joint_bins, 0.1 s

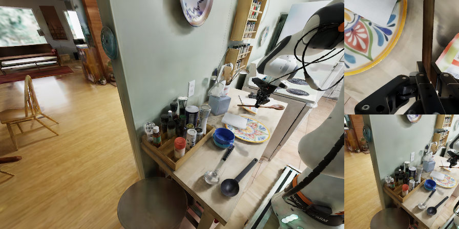R joints -40 24 -14 -109 22 129 63, 393 -476 100, 12 13 -98, 74 -67 0, 12. Camera 108 482 568, 66 -49 -57, -59 -81 0

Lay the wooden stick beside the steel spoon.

127 128 128 129 129 126 126 1
